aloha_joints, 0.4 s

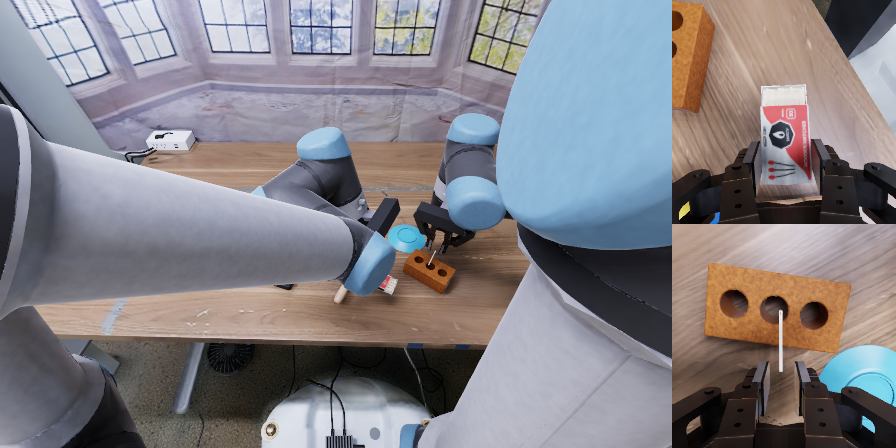R joints -192 -80 125 -135 -90 199, 468 -214 63, 0 0 -100, 52 85 0, 19. L joints -225 -78 123 -140 -109 74, 382 -54 85, -16 -29 -94, -87 49 0, 34. Camera 10 7 619, 69 1 -72, -1 -100 -2
[-3.922, -1.370, 2.151, -2.449, -1.902, 1.285, 0.40, -3.354, -1.398, 2.184, -2.358, -1.572, 3.477, 0.23]

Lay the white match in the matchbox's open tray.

[-3.922, -1.370, 2.151, -2.449, -1.902, 1.285, 0.00, -3.356, -1.387, 2.191, -2.376, -1.572, 3.477, 0.20]
